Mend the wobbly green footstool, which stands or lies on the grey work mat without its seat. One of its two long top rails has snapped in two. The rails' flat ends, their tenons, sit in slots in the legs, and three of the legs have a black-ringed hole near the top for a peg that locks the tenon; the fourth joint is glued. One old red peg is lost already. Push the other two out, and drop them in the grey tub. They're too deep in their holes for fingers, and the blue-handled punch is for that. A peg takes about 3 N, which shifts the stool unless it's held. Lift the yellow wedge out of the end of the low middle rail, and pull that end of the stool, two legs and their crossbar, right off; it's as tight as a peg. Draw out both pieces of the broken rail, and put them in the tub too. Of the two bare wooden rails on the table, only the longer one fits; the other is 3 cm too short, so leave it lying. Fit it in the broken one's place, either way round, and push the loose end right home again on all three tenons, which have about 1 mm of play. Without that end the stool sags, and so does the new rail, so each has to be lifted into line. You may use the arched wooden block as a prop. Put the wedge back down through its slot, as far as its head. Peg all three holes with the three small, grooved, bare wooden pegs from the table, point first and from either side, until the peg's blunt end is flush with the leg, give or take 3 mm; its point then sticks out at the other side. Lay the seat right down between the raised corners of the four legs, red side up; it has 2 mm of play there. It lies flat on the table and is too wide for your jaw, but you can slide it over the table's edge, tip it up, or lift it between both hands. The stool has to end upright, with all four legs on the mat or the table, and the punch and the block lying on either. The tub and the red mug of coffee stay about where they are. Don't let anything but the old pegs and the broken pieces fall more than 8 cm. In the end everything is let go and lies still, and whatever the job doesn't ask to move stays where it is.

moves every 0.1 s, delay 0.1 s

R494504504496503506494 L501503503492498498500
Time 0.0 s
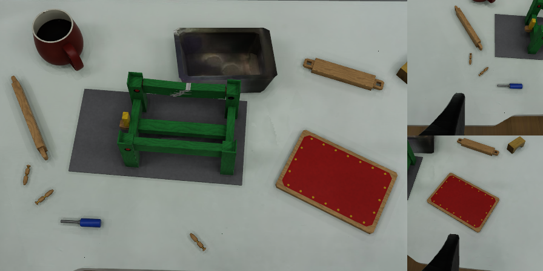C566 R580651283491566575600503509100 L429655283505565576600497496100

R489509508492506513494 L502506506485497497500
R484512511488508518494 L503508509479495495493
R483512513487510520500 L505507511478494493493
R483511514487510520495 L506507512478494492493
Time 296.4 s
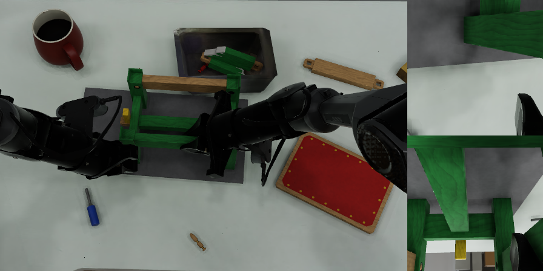C566 R492719344431572508489501401014 L470719333550585514587450495015

R500503495 L500500500500500500494
R500503495
R500503495
R500503495
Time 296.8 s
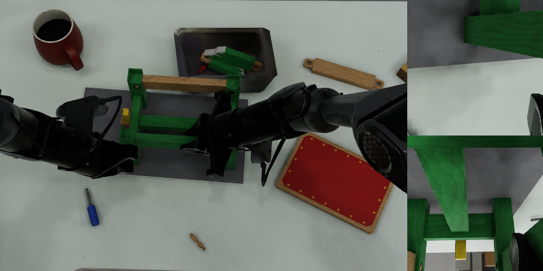C566 R492719344431572508489501401014 L470719333550585514587450495002

R500503495
R500503495
R500503495
R500503495 L500500501
R500503495 L500500502
R500503495 L500500504
R500503495 L500500505
R500503495 L501500507
R500503495 L501500508
R500503495 L500501510
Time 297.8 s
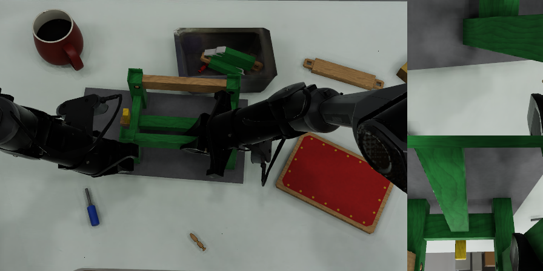C566 R492719344431572508489501401014 L470719334550585514586450496002

R500503495 L499501511
R500503495 L499502511
R500503495 L498503512
R500503495 L498502514
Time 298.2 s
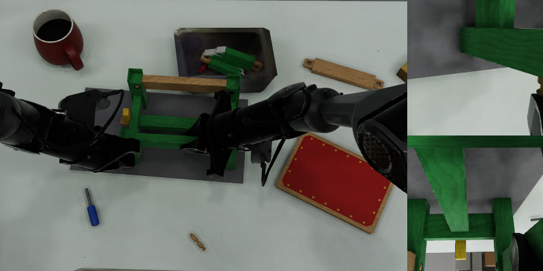C566 R492719344431572508489501401014 L470719336550585513586450495002

R500503495 L497502515
R500503495 L497501517
R500503495 L497501520502498501500
R500503495 L497501517502498501500
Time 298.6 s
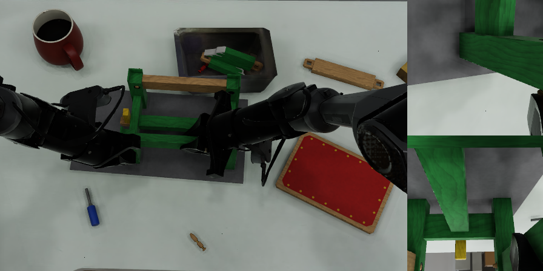C566 R492719344431572508489501401014 L471719338551585512586449495002

R500503495 L497501512
R500503495 L497502508
R500503495 L497502508
R500503495 L497502508
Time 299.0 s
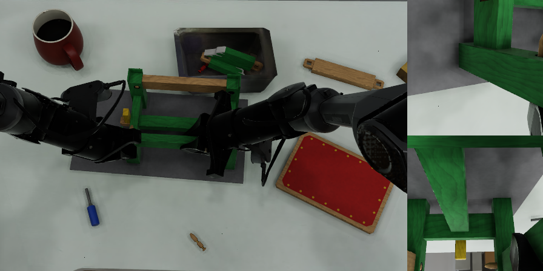C566 R492719344431572508489501401014 L471719339551585513586449495002

R500503495 L497502508
R500503495 L497502508
R500503495 L497501507
R500503495 L497500507
